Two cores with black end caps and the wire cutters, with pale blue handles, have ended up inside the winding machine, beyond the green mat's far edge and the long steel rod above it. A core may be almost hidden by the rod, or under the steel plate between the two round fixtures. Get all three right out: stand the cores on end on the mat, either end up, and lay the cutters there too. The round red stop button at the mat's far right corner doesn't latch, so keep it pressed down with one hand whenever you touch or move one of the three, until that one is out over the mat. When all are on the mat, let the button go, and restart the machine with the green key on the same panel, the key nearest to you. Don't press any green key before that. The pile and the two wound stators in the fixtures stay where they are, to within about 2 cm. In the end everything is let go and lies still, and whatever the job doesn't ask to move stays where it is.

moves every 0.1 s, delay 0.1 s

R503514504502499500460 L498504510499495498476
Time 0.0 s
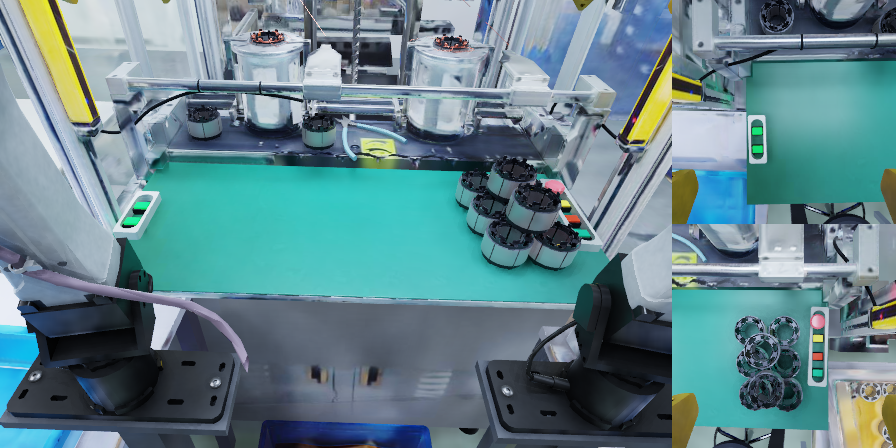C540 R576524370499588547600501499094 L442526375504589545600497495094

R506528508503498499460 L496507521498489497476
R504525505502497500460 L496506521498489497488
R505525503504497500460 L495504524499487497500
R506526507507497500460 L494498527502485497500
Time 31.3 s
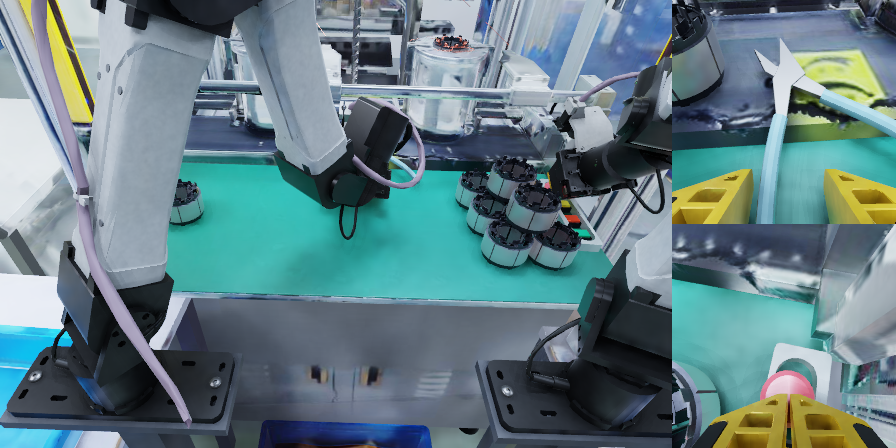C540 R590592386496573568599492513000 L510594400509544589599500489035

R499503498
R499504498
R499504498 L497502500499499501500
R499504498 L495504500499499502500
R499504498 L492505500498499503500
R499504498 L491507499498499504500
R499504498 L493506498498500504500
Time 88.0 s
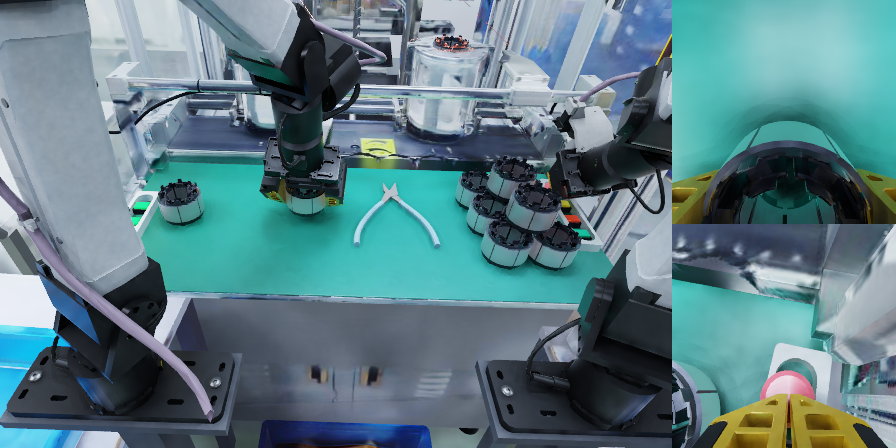C540 R590592386496573569599492514000 L490595377503595530599501488059

R499504498 L500506496497501500490
R499504498 L500505496
R499504498 L500504497
R499504498 L500502498
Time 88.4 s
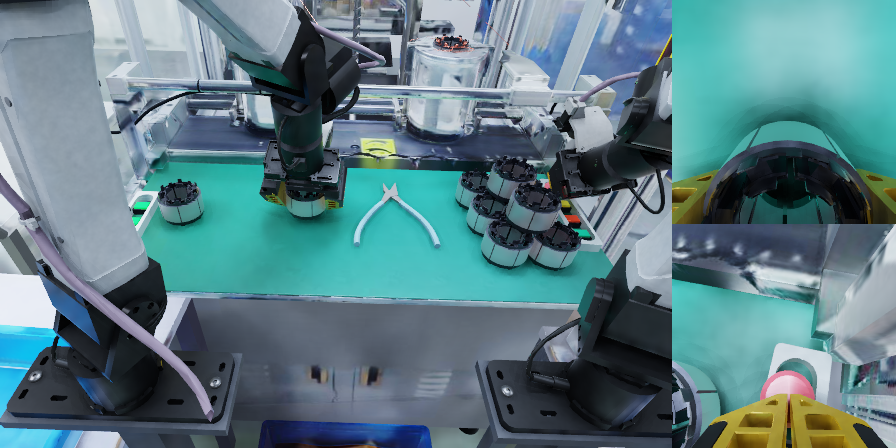C540 R590592386496573569599492514000 L490596376503596529599500487059

R499504498
R499504498
R499504498
R499504498
R499504498 L499500500500500500515
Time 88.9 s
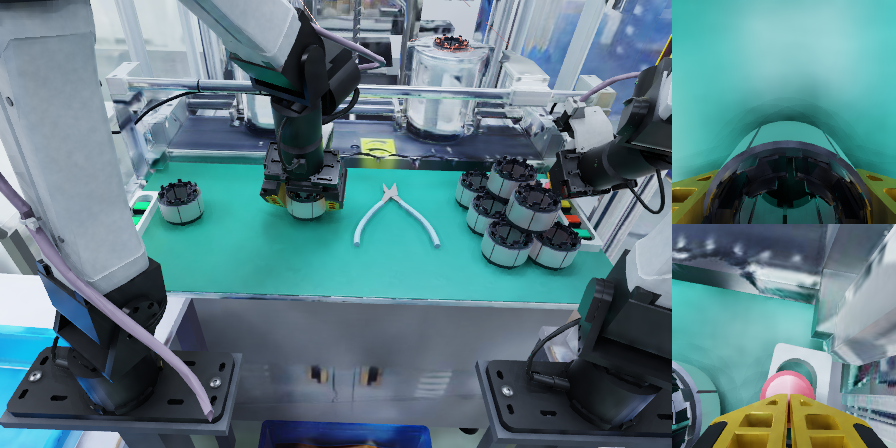C540 R590592386496573569599492514000 L490596376504596528599500487059

R499504498 L499500500500500500515
R499504498 L499500500500500500513
R499503498
R499504498
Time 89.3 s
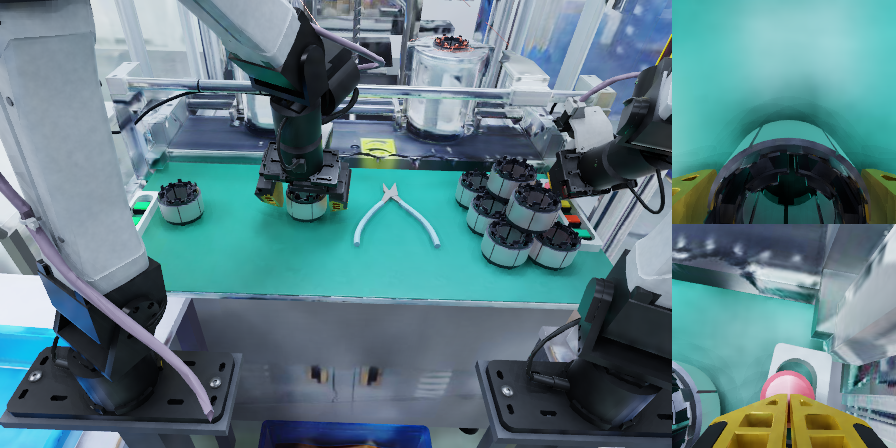C540 R590592386496573569599492514000 L490596376504596528599500487072

R499504498
R499504498
R499504498
R500490498500500500500 L500492498
R501477498 L500483496
R502467492499500500500 L501473496
R507457493501501499500 L505463502504500498500
R511451498503502497500 L508453505506500497500
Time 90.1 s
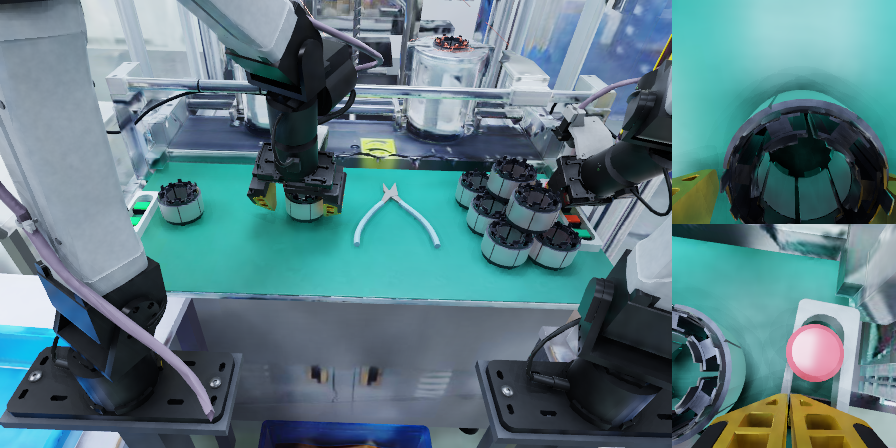C540 R587592377492582557599501513000 L487592372501597523599503487072

R512454499502502497500 L508447506506500496500
R511462495499502498500 L508458508506500496500
R512467492498502497500 L509472510507500497500
R512471491498501496500 L508485507505500498500
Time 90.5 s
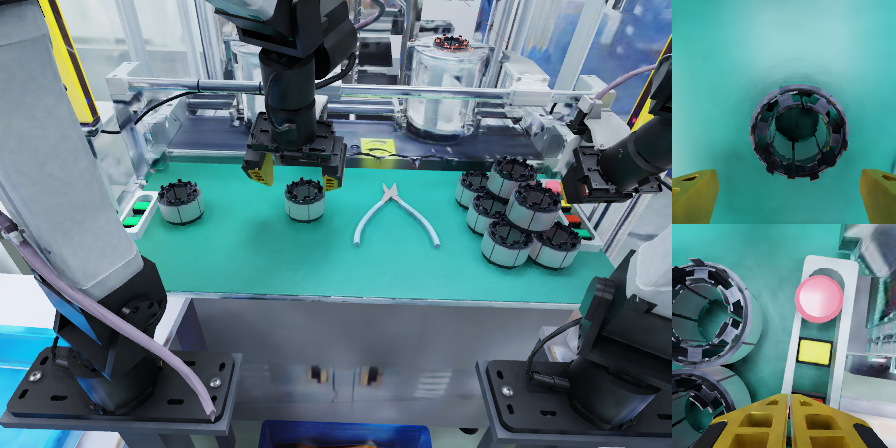C540 R587588369488587547599507511000 L488583372502597525599501487072

R513474490498501494500 L506488505503500498500
R512481492498500493500 L506488505503500498500
R512485496499500492500 L506488505504500498500
R512487500501500492500 L506489505504500498500
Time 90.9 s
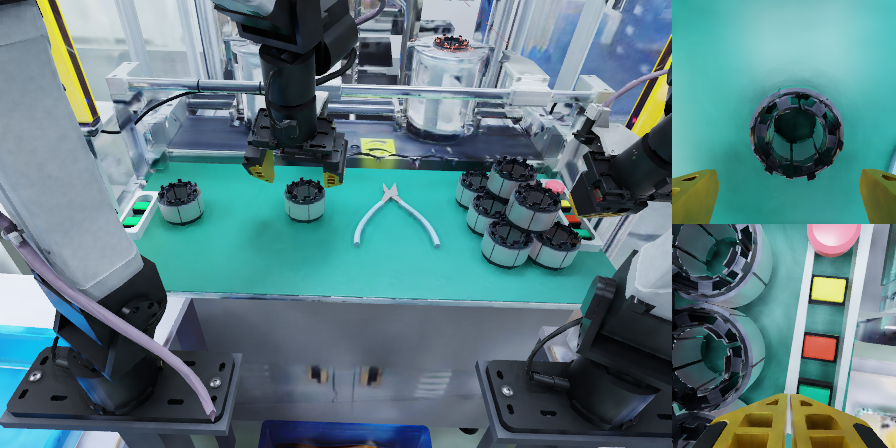C540 R586589361487592536599510510000 L488582373503597526599501486072

R512486504503500492500 L504492503
R511489506504500493500 L503495503
R510491507504500494500 L501498501
R509494507504500495500
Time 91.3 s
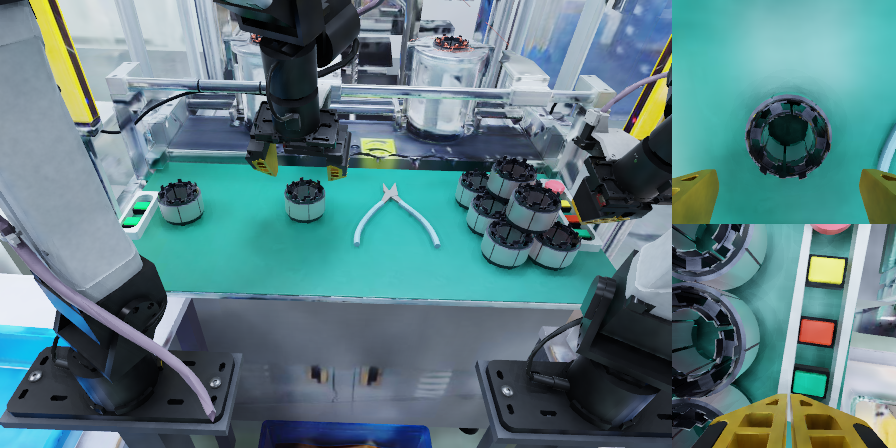C540 R587589361489593535599508510000 L489580373504596528599500486072

R508497506504501495500
R507499505504501496500
R507499505504501496500
R507498506504501496500
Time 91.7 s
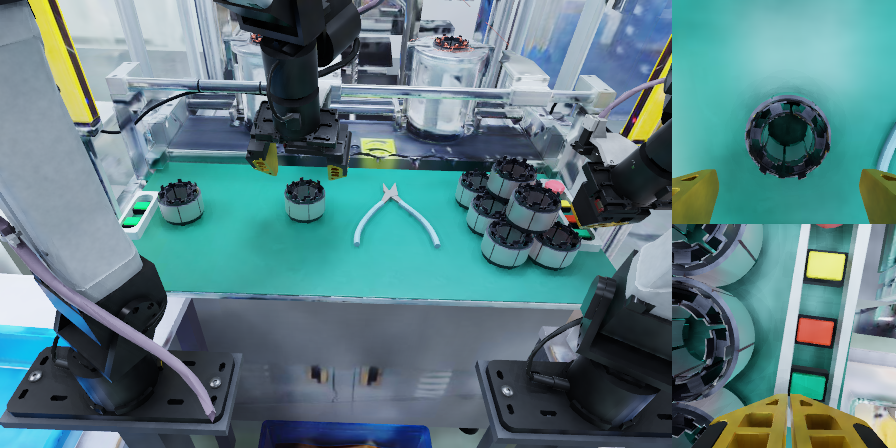C540 R587592360490593535599507510000 L489580373504596528599500487072

R507495506503500496500
R507493507503500496500
R508491507504500496500
R508490508504501496500
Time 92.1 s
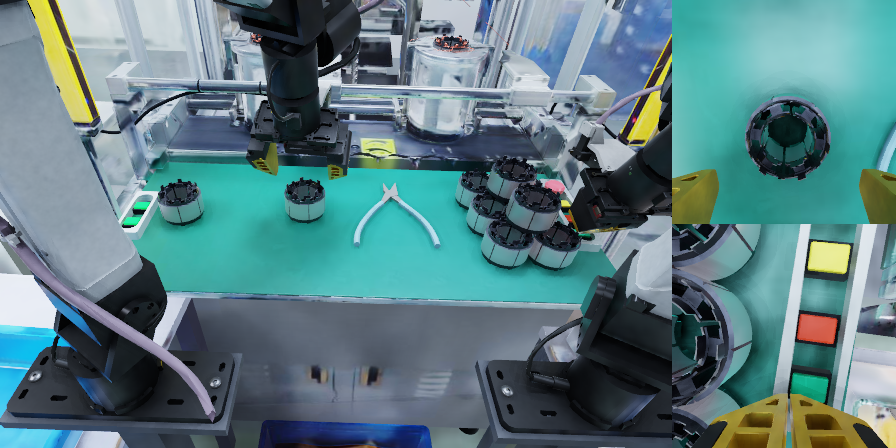C540 R587593360490593535599507510000 L489580374504596528599500487072

R507490508504501496500
R507490508504501496500
R507490508504501497500
R505490507504500497500
R505491507504500498500
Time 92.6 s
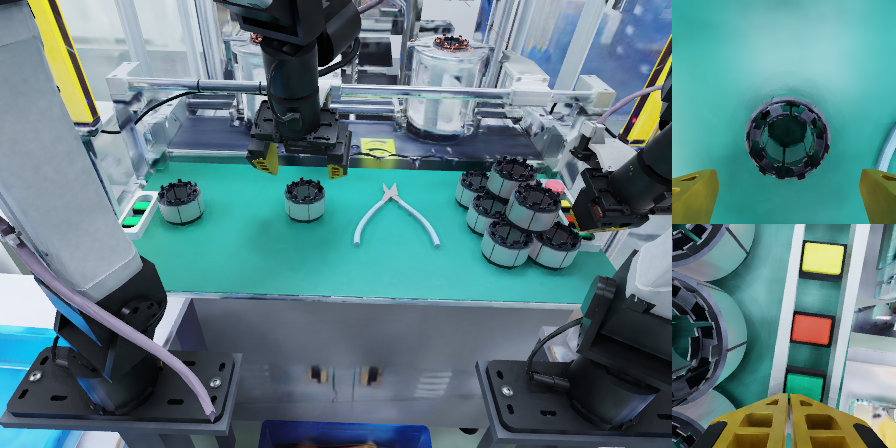C540 R588593360491593535599506510000 L489580374504596528599500487072

R504492506503500498500
R503494505
R502496504
R501497502
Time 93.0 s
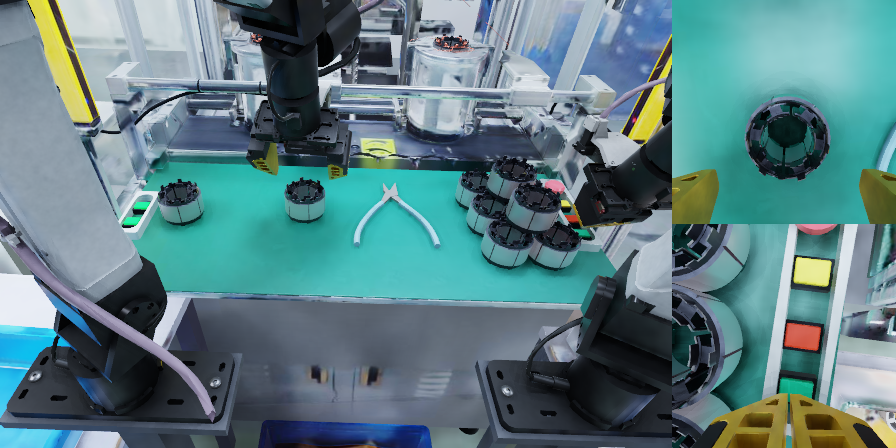C540 R589591362493592538599504510000 L489580374504596528599500487072

hold
hold
hold
hold
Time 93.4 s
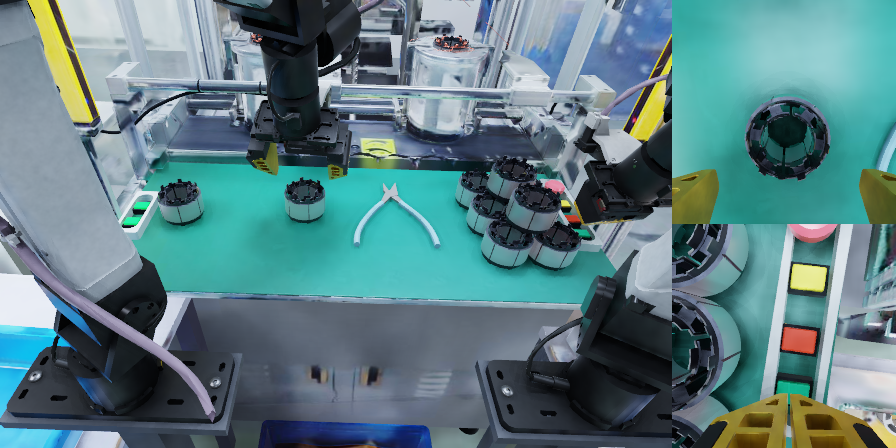C540 R589591362493592538599503510000 L489580374504596528599500487072

hold
R500506500
R501510500
R500511499
R497516494
R496519491497501502500
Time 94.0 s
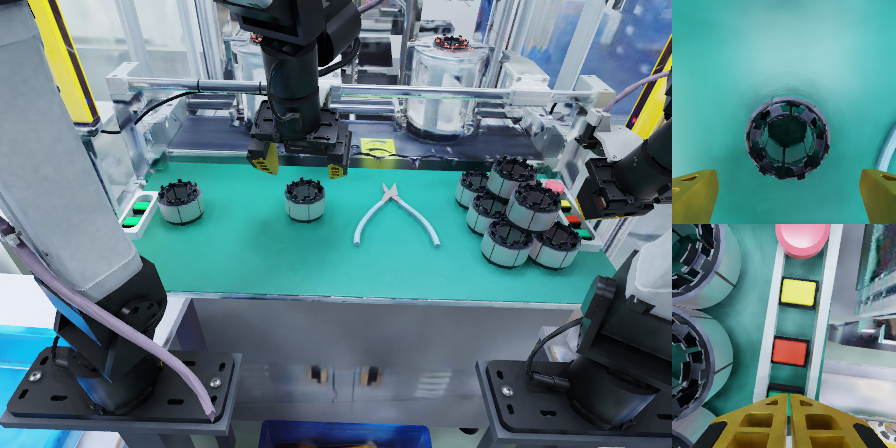C540 R591590364495591542599500510000 L489580374504596528599500487072

R495520489496501502500
R493522486495501503500
R493522487495501503500
R493522486495501503500
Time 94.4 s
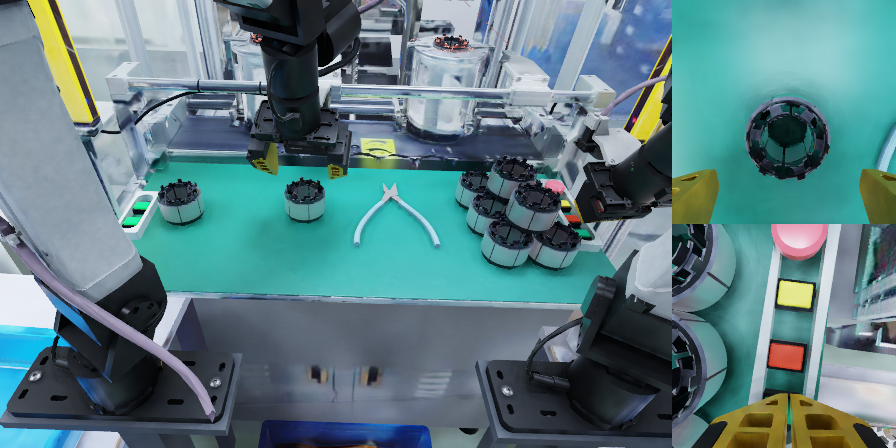C540 R590592364496591542599500510000 L489580374504596528599500487072

R494520487495501503500
R494517488495500503500
R495515489495500503500
R494515489495501503500
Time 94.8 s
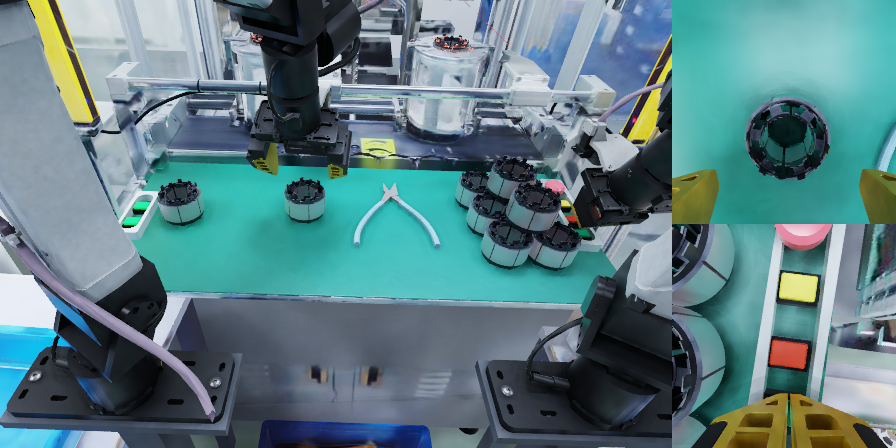C540 R590593363496591542599500510000 L489580374504596528599500487072

R494514489495501503500
R494514489495500503500
R495511491496500502500
R497507494
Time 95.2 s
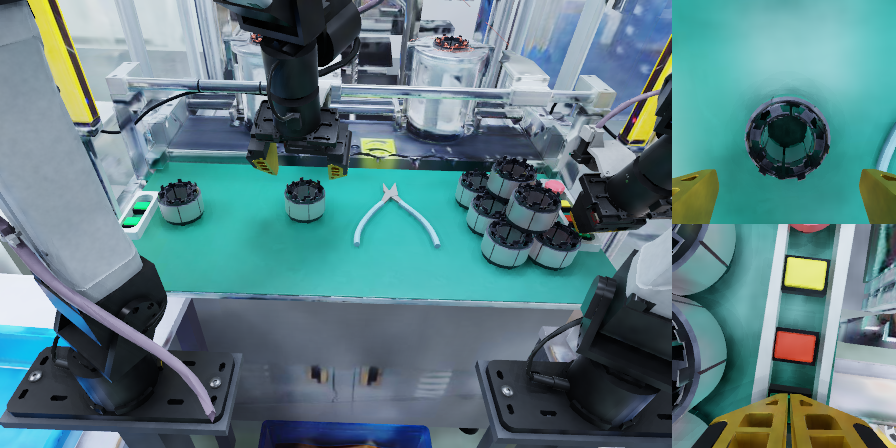C540 R589596362494592539599502510000 L489580374504596528599500487072

R498505496
R498505496
R498505496
R498505496
R498504496
R498505496
R498504496
R498505496
R498504496
R498504496
R499491498
R500478499
R501466497
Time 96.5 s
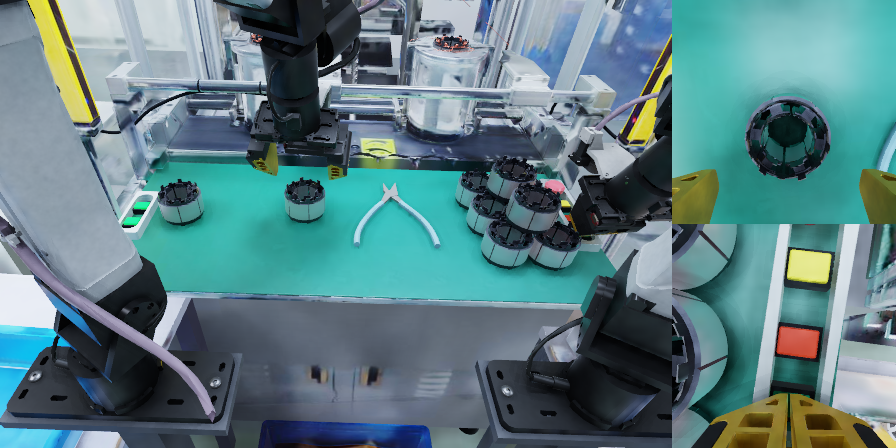C540 R589595360493593536599504510000 L489580374504596528599500487072

R503458499503500499500
R507451503507500497500
R507449503508499497500
R506461506507499497500
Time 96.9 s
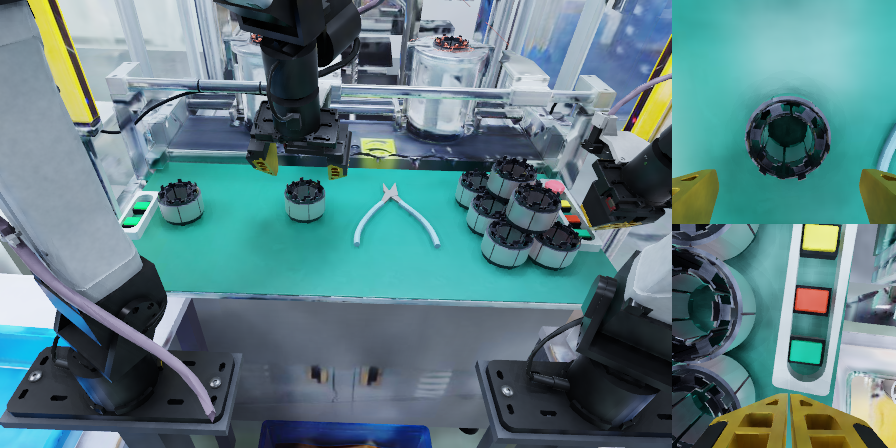C540 R588585355492594532600506508000 L489580374504596528599500487072

R505473510507498497500
R503483510506498498500
R502485509505498499500
R502485509505499499500
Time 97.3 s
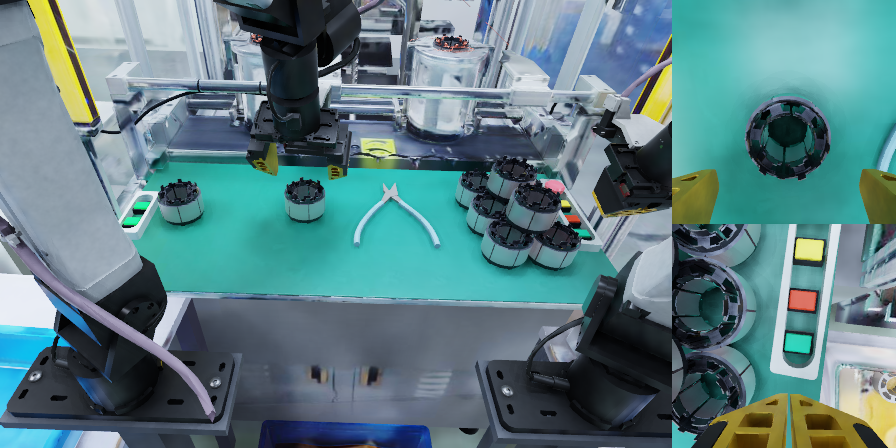C540 R589582355493594534600504508000 L489580374504596528599500487072

R502485509505499499500
R501488507505499499500
R500492505504499500500
R499495503
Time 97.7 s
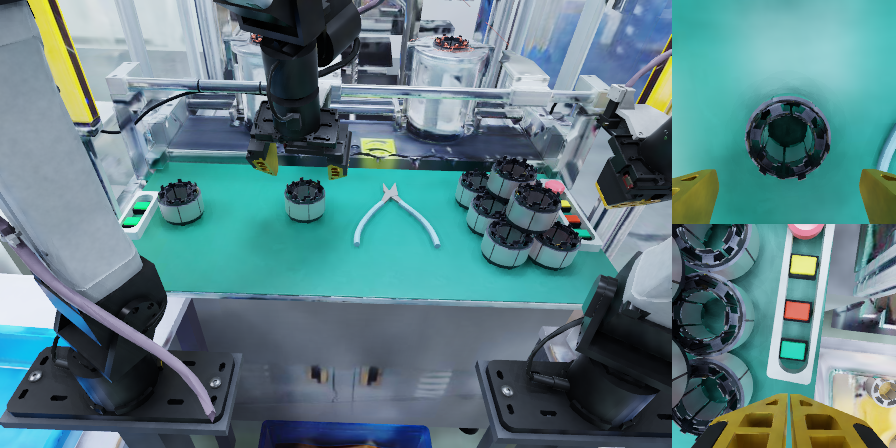C540 R589579357494592538600503509000 L489580374504596528599500487072

R500498502
hold
hold
hold
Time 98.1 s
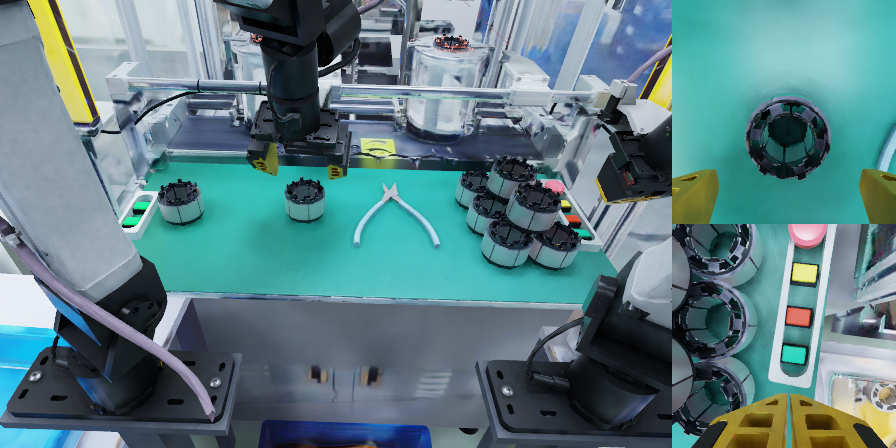C540 R589578358493592539599503510000 L489580374504596528599500487072

hold
hold
hold
hold
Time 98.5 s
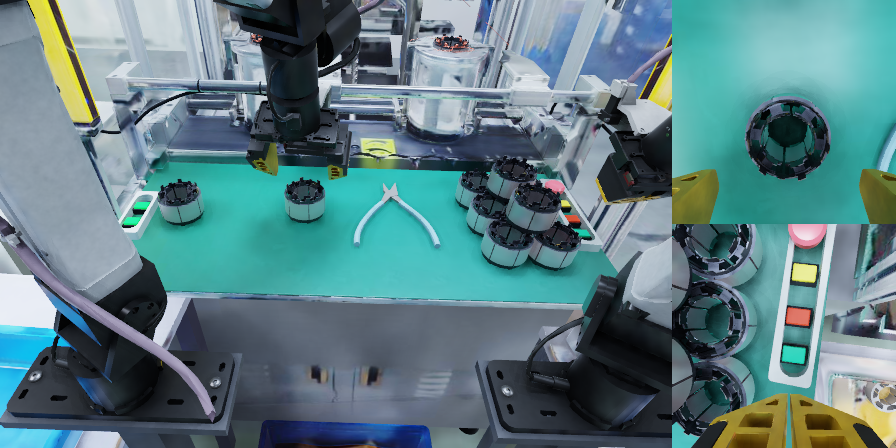C540 R589578358493592539599503510000 L489580374504596528599500487072

hold
hold
hold
hold
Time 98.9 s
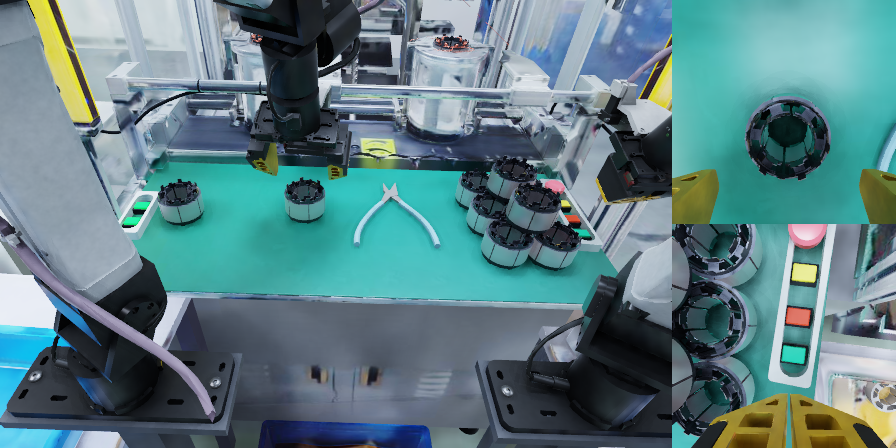C540 R589578358493592539599503510000 L489580374504596528599500487072

hold
hold
hold
hold
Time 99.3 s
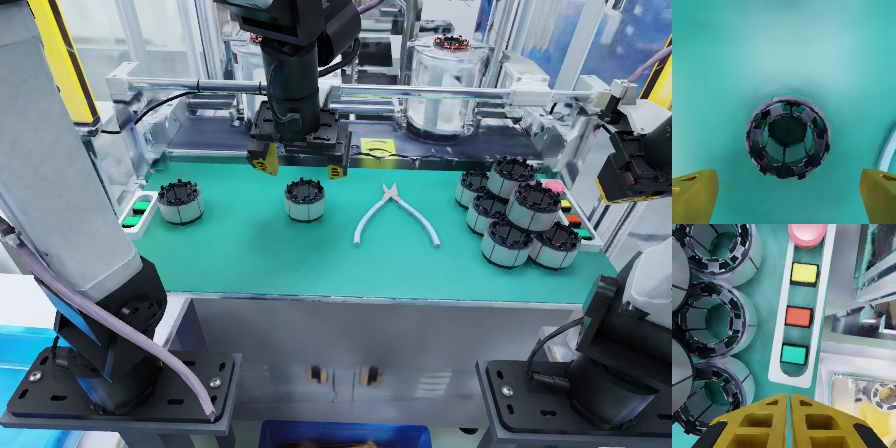C540 R589578358493592539599503510000 L489580374504596528599500487072

done
